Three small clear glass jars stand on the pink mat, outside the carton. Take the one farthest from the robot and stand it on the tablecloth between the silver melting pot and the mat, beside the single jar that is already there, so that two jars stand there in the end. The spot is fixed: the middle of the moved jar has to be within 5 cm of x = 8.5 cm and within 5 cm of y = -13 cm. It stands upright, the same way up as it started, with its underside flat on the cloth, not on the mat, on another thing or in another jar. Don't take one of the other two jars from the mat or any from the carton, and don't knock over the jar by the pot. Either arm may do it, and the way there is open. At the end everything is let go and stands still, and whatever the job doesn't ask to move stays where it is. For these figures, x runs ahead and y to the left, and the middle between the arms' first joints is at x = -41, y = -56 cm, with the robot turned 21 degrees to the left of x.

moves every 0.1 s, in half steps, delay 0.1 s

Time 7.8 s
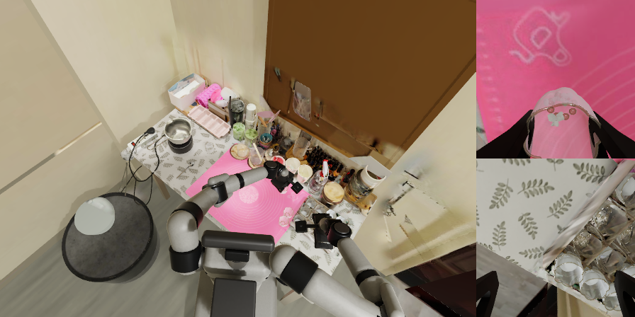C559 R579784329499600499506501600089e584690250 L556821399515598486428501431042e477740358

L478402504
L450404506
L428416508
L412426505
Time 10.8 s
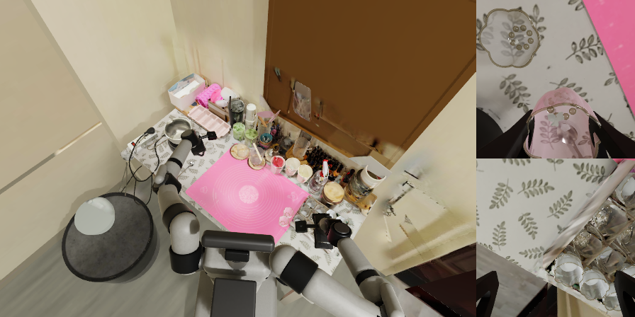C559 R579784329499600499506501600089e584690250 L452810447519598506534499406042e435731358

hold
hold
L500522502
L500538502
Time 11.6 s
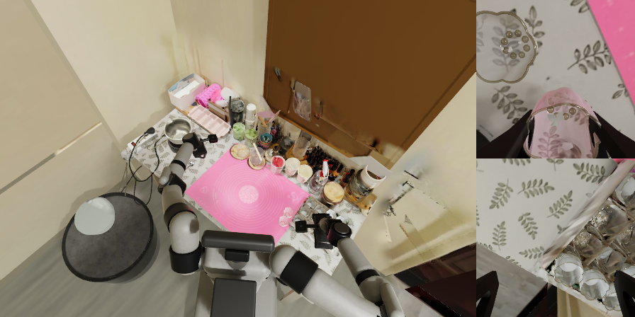C559 R579784329499600499506501600089e584690250 L453817447519598507534500406042e439735360

L496518500
L496512502
L494512500
L492512501
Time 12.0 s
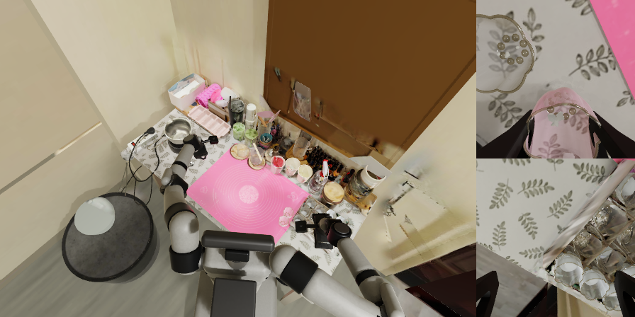C559 R579784329499600499506501600089e584690250 L454820447520598508534501406042e441736360

L494514500
L494516500
L496514500
L496508500
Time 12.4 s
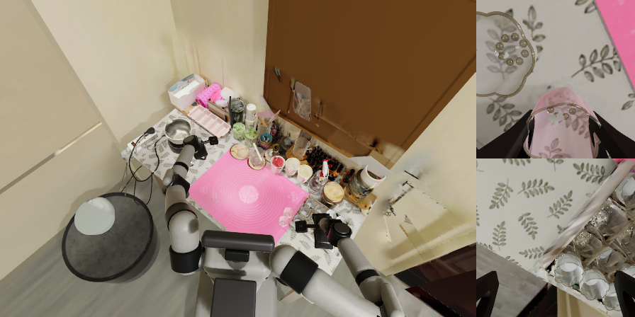C559 R579784329499600499506501600089e584690250 L454822448519598508534501406042e442737360

L496504500
L494502500
L492502501
L492502501
L494502498
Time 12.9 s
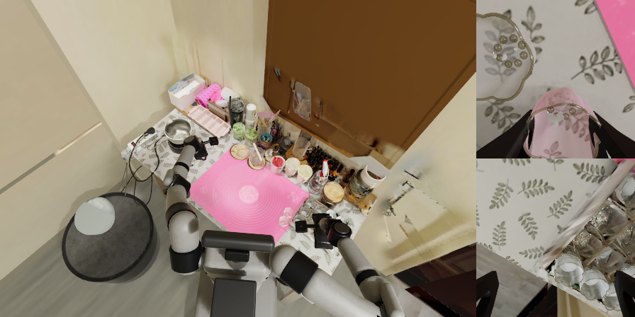C559 R579784329499600499506501600089e584690250 L454822448519598508534501406042e443737360

hold
hold
L498502498500500500530
L498500500500500500530
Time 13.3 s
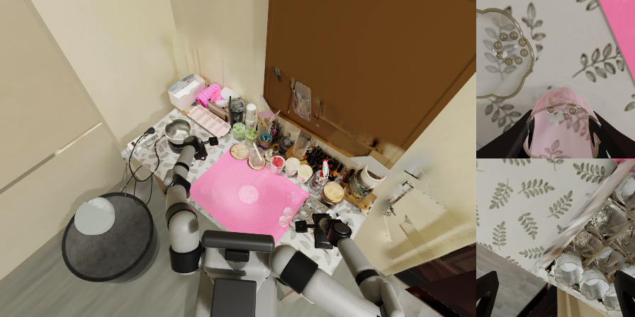C559 R579784329499600499506501600089e584690250 L453823448519598508534501406045e443737360

L498502498500500500522
hold
hold
hold
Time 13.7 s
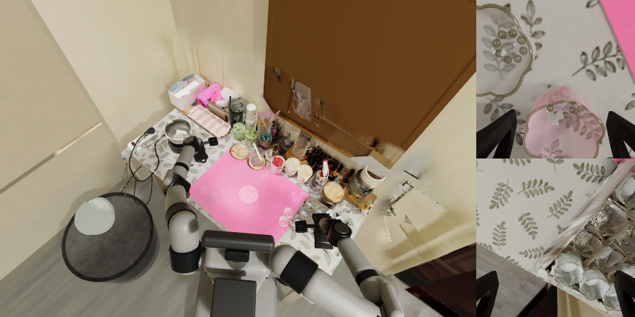C559 R579784329499600499506501600089e584690250 L453823448519598508534501406069e442737360

hold
L502478502
L502460500
L496426502
L490398507
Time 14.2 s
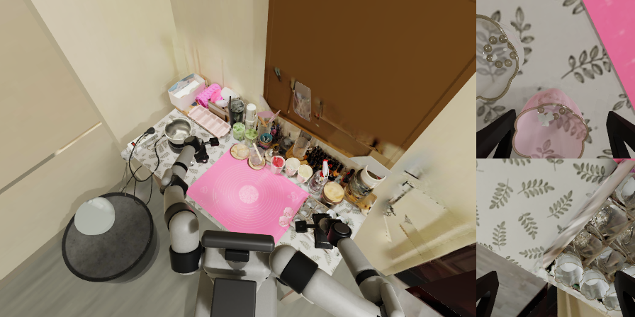C559 R579784329499600499506501600089e584690250 L455820446519598507533500406069e439735359

L489394485
L491406461
L486448471
L480480496
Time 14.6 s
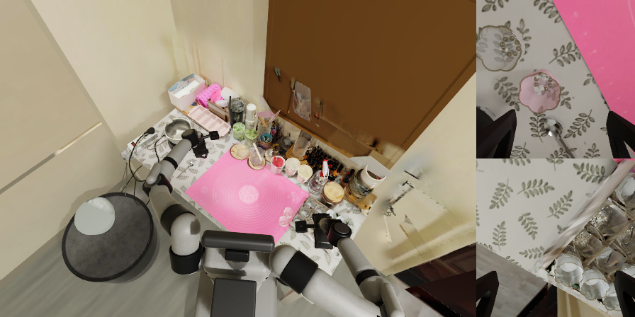C559 R579784329499600499506501600089e584690250 L455802442520598508532501405069e428727355

L490498503
hold
hold
hold
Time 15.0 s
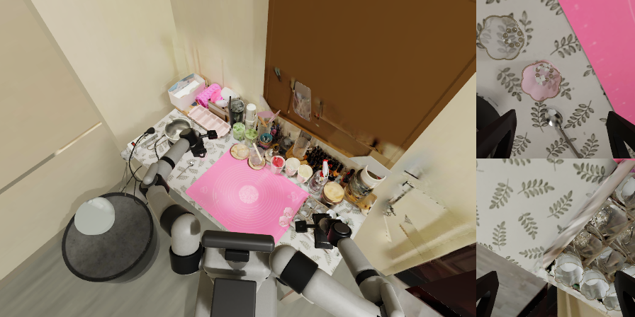C559 R579784329499600499506501600089e584690250 L454800442519598508533501406069e426725354

hold
hold
hold
hold
